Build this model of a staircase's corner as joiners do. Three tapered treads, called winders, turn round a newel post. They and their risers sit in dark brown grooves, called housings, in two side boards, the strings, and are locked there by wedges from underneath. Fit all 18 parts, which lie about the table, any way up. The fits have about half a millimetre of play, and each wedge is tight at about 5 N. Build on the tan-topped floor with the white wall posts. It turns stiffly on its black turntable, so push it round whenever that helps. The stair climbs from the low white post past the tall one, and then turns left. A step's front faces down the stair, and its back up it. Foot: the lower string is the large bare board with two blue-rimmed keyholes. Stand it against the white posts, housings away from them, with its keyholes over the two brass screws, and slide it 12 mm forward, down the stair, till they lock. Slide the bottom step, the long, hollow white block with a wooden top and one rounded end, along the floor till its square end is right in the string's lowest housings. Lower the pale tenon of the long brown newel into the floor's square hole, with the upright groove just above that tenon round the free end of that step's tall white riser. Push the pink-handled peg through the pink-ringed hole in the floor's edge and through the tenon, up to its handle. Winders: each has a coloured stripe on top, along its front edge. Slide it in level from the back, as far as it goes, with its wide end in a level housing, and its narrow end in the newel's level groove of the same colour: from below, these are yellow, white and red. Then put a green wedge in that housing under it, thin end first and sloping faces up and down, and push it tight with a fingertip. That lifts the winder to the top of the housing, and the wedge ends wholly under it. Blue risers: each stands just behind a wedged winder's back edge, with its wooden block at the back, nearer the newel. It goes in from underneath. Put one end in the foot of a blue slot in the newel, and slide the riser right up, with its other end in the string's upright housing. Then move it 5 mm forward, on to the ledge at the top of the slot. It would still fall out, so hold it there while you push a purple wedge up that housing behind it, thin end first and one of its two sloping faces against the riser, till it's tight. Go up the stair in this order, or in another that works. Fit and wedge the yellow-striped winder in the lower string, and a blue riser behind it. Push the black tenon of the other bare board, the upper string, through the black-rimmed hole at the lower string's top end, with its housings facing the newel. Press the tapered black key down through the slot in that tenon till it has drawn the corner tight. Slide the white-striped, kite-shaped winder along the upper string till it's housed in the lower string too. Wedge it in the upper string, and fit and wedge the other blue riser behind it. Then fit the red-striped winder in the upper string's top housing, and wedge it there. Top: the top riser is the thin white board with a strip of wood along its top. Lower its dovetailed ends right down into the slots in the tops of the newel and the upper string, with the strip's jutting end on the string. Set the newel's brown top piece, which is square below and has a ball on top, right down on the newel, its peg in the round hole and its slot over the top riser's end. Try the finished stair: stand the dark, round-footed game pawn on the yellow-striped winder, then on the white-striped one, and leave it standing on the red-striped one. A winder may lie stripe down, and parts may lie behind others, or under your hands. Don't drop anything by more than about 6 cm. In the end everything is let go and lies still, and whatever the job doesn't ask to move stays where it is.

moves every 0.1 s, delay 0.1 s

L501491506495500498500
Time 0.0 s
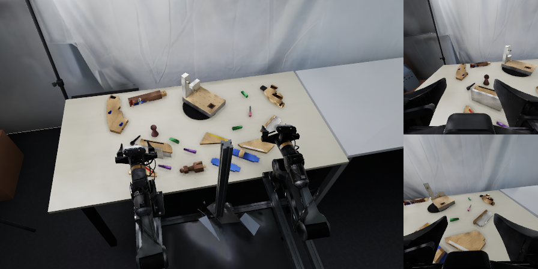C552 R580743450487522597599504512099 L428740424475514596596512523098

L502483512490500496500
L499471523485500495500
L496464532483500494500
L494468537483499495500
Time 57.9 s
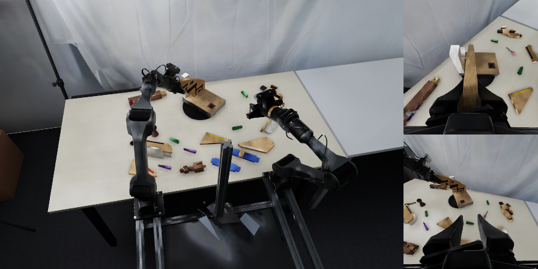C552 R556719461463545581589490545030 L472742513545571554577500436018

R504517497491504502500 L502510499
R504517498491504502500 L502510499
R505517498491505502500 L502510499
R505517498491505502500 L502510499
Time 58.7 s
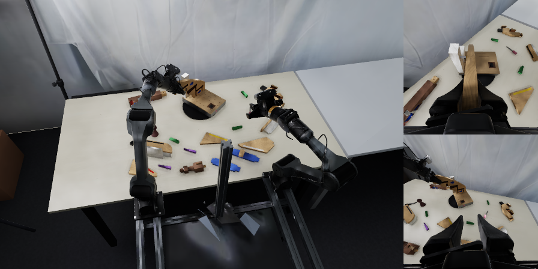C552 R556719461463545581588490546030 L472744513545572553577500436018

R505517497491504502500 L502506500
R505517498491505502500 L502505500
R505517498491504502500 L502505500
R505517498491505502500 L502505500
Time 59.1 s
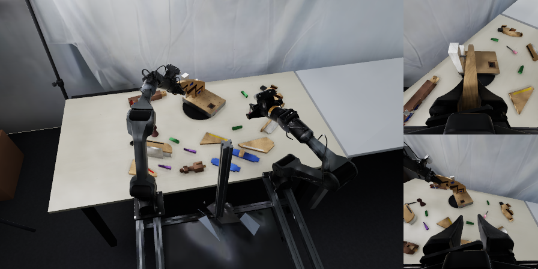C552 R556719461463545581589490545030 L472744513545572553577500436018

R505518497491504502500 L502505500
R505517497491504502500 L502505500
R505518497491504502500 L501505500
R505517498491504502500 L501504500
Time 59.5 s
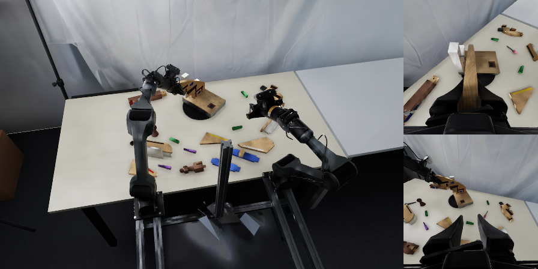C552 R556719461463545581588490546030 L472744513544572553577500436018

R505517498491505502500 L501502500
R505517498491505502500 L501502500
R505517498490505502500
R505517498491504502500
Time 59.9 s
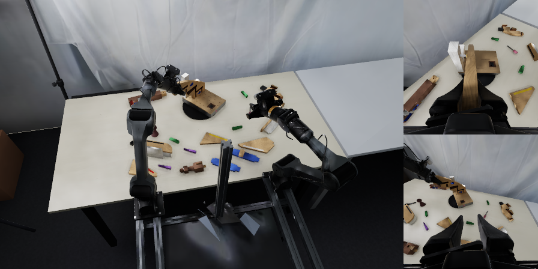C552 R556719461463545581589490545030 L472745513544572553577500436018

R505517497491504502500
R505518497491504502500
R505518498490505502500
R505517498491505502500
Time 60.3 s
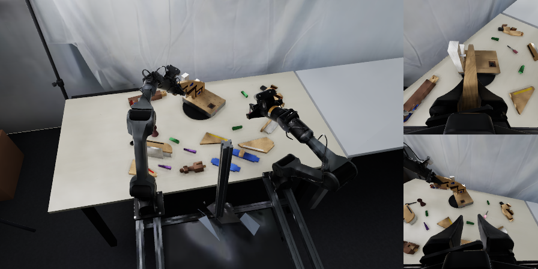C552 R556719461463545581588491546030 L472745513544573553577499436018

R505517498491504502500 L501502499
R506517498491504502500 L501503499
R505518497491504501500 L499503501
R504517497491504502500 L496501503500499500490
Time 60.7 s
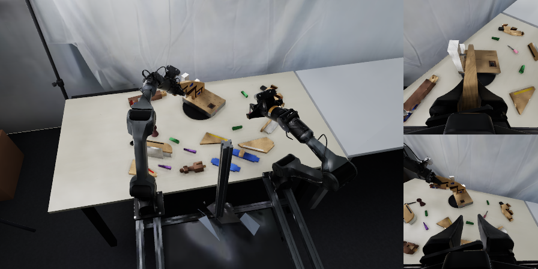C552 R556719461463545581588490546030 L472746513544573553577499436018

R505517498491505502500 L497500503
R505517498491505502500 L495499504
R505517498491505502500 L493498505501499501490
R505517498491504502500 L491498506
